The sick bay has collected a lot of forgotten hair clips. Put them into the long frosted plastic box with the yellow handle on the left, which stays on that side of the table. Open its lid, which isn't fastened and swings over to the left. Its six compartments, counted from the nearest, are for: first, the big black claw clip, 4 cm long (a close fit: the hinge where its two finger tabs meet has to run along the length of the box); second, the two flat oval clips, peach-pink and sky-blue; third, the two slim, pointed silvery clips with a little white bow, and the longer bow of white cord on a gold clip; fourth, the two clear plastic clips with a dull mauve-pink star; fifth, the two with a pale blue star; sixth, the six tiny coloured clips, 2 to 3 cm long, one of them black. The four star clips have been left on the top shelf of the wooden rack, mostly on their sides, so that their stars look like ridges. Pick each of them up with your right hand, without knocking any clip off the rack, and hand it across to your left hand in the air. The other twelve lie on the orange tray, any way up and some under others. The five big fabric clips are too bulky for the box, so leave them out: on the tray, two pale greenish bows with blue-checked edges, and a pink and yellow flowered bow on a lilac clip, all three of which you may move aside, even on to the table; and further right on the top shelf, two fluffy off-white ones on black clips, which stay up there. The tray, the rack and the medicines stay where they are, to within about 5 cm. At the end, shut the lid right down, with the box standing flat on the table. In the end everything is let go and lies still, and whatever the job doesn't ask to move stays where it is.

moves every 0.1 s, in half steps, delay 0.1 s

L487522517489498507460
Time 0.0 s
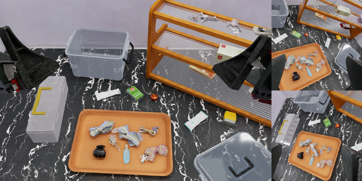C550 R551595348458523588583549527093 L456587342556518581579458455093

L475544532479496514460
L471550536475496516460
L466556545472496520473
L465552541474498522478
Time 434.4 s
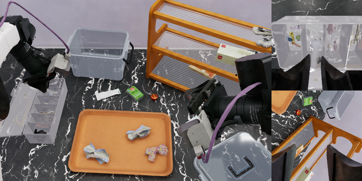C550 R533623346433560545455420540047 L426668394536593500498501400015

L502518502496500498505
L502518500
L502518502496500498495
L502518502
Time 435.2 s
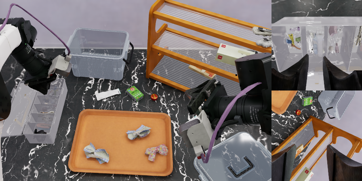C550 R533623346433560545455420540047 L426670394537593498498499400021

L502490504
L502486504
L500486502
L502486500
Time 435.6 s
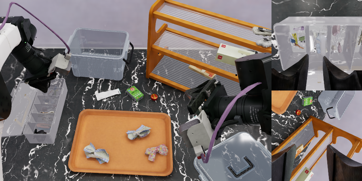C550 R533623346433560545455420540047 L426668396537593501498502400021

L502484494
L501478492
L501468488
L501462488498500500500
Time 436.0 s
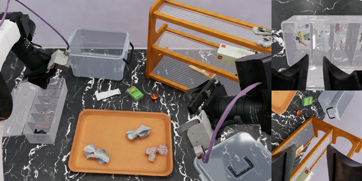C550 R533623346433560545455420540047 L426666397537593501498502400021

L499448482502492496540
L496436476505486492540
L488434477505472486540
L480432478505458482533
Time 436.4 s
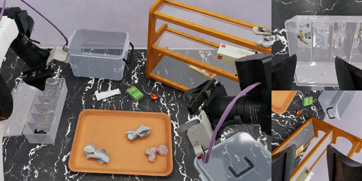C550 R533623346433560545455420540047 L426662397539592502500502400061

L474440482504448478529
L475458486500446474516
L479470490498444474500
L482472495500446472500
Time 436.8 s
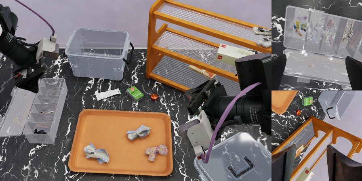C550 R533623346433560545455420540047 L421656393547588511524499403091

L484472495500444472500
L484466497502444472500
L482462497502444474500
L482462499504444474500
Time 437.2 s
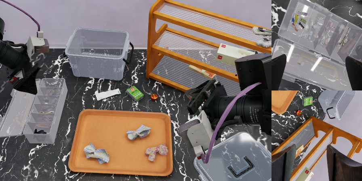C550 R533623346433560545455420540047 L419657391553583518544491411091

L482464499502444474500
L480466500502444474500
L478466502504444474500
L478470502504444474500
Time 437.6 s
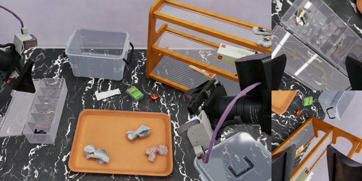C550 R533623346433560545455420540047 L415656390556578530564482425091

L476470502504444474500
L476468504506446473500
L474470504506446473500
L474472504506446473500
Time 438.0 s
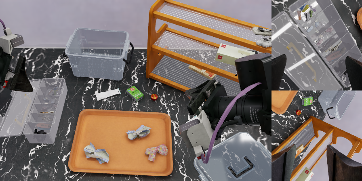C550 R533623346433560545455420540047 L412656388555572541578472445091

L472472504504444474500
L472472504506444473500
L470474504506444475500
L468476503506446475500
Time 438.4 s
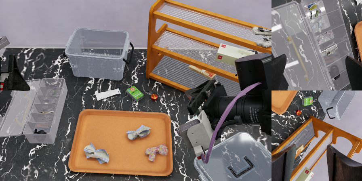C550 R533623346433560545455420540047 L408656385551567554586458470091

L466476505506446475500
L464480505506446475500
L462490503506444475500
L460494503506446477500
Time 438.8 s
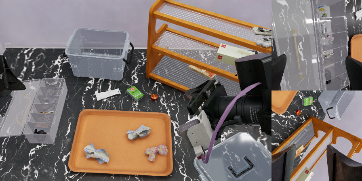C550 R533623346433560545455420540047 L404658384545563563584447493091

L468490507509458485500
L471492512510470495500
L475494514512482501500
L475498512510486505500
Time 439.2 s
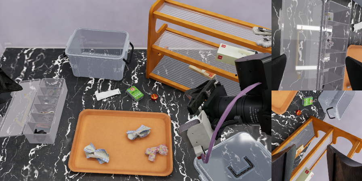C550 R533623346433560545455420540047 L402660383540560569579439506091

L474504506508488505500
L476508504508490505500
L478512504506490505500
L478516502504492506500
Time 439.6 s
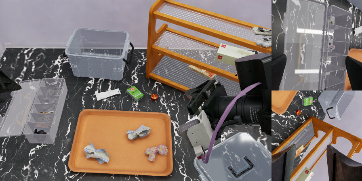C550 R533623346433560545455420540047 L401661384539559571579439507091

L480518504504492504500
L480516502504492504500
L484516501502492504500
L486514499502494504500
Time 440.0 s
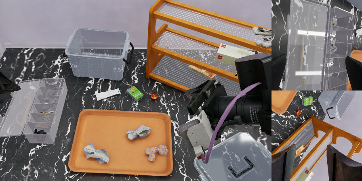C550 R533623346433560545455420540047 L400662384538558572579440507091

L488510501502494504500
L488510501502494504500
L488510501502494504500
L488508501502494502500
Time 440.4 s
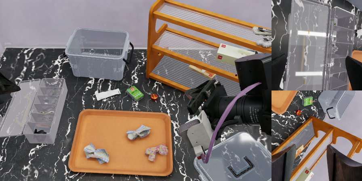C550 R533623346433560545455420540047 L400662384537558572580440507091

L488504501500494504500
L490502503
L494502500
hold
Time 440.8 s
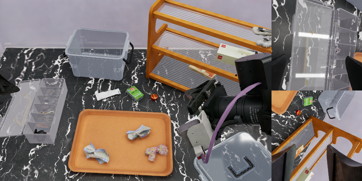C550 R533623346433560545455420540047 L398663384535558574580441509091

hold
hold
hold
hold
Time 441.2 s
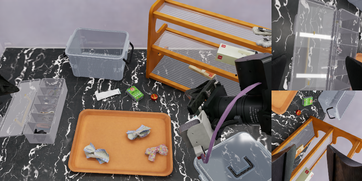C550 R533623346433560545455420540047 L398664384534558574580441509091

L504498500
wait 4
L504512500500502498500
L504526500502502496500
L504540500
L502548502502502494500
L500552506504502494500
L501548508505502494500
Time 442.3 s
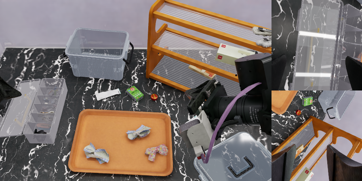C550 R533623346433560545455420540047 L398670383535559573579440511091

L501530508505502494500
L499512508508502495500
L511498509507504493500
L523492506509504489500
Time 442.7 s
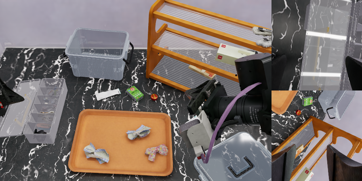C550 R533623346433560545455420540047 L398674383535559573579440511091

L534494503507506485500
L542490503507506483500
L545484506509506485500
L549480508509508485500
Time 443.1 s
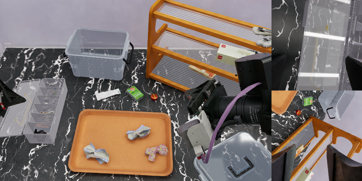C550 R533623346433560545455420540047 L401676382537558573576436513091

L539478509509508489500
L525476508509506491500
L515466507509508493500
L510454505510508495500
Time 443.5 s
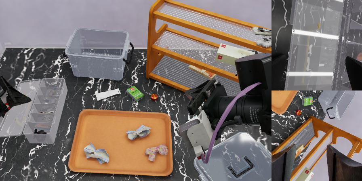C550 R533623346433560545455420540047 L405676383540556573573433512091

L508444505508512497495
L508434505508514499495
L507428509508516501494
L509426509508520501500
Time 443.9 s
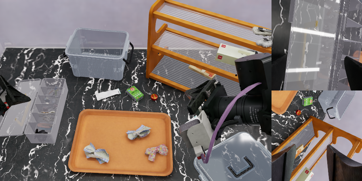C550 R533623346433560545455420540047 L405673382541557571572432512087

L511428507506522502500
L510432503506522500500
L514436501502524506495
L518440499499524514495
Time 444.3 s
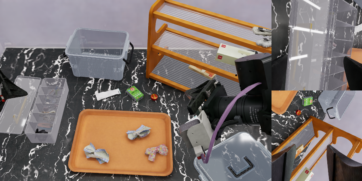C550 R533623346433560545455420540047 L405667383544559568574433509084

L522440500498526522494
L522444498494524529494
L520448496493522535495
L516448495491520537494
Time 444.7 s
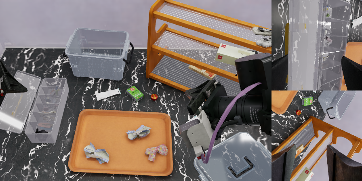C550 R533623346433560545455420540047 L407661384545565561580441504076

L514450495492518545494
L510450495490514553494
L509454493491512559494
L508454495491510563494
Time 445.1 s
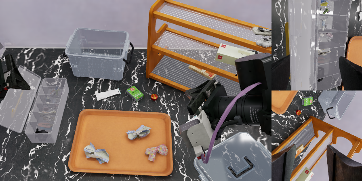C550 R533623346433560545455420540047 L411657384535577553591458501069

L506458496493506565494
L502464498493504565494
L502468498495502565494
L502468500495500567494
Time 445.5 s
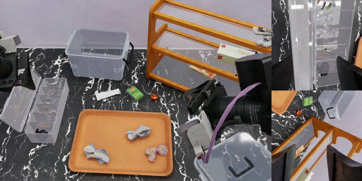C550 R533623346433560545455420540047 L414655383517586548598482499063

L508472499497498566494
L514474501499498566494
L516480503499496566494
L516484505501492566494
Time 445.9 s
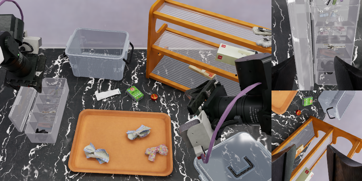C550 R533623346433560545455420540047 L420655383493590544599510494055

L514494505501488566494
L515504507499486566494
L519516507499486566495
L523520506503488566500
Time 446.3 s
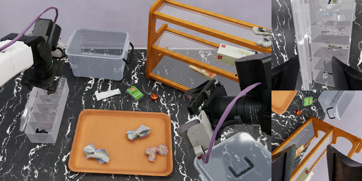C550 R533623346433560545455420540047 L427655382469585543592538493047

L522518504507488560500
L519514507508490554500
L511512507510488545500
L507510509509490539500
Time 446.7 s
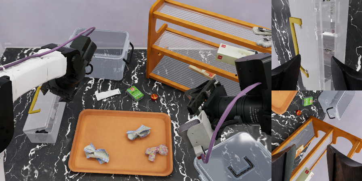C550 R533623346433560545455420540047 L435663382448574542579561492046

L511500509510490529500
L515492509510492521500
L527482508509494513500
L533476507507496511500
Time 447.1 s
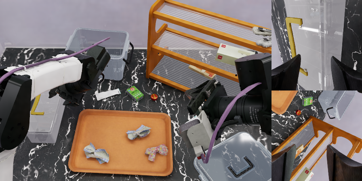C550 R533623346433560545455420540047 L438665382441569542574567495046

L537468505505496512500
L538464501503496512500
L536448497501494512500
L532432493501494512500
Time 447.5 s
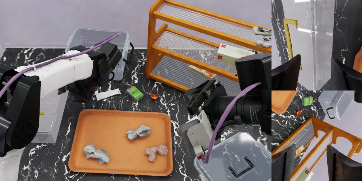C550 R533623346433560545455420540047 L446661383442568544575566496046

L525420492501494512500
L519414488499496514500
L513420487497496516500
L509426485495496516500
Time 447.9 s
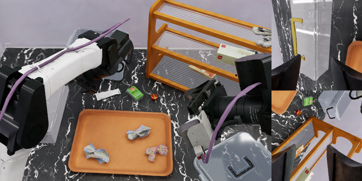C550 R533623346433560545455420540047 L453649384443568545576565499046

L499452484493496519500
L489472485493496519500
L483488485493498517500
L483492491497498516500
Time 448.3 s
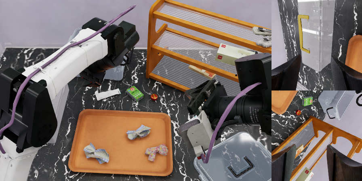C550 R533623346433560545455420540047 L454644383441568543575566498046

L488490497501498514500
L488492499501498512500
L492492501501500510500
L496494502503500508500
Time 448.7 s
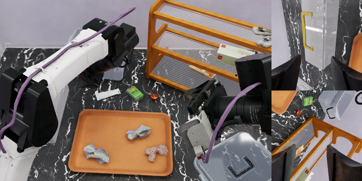C550 R533623346433560545455420540047 L453644382438566542572569497046

L498494502
L500496502
hold
hold
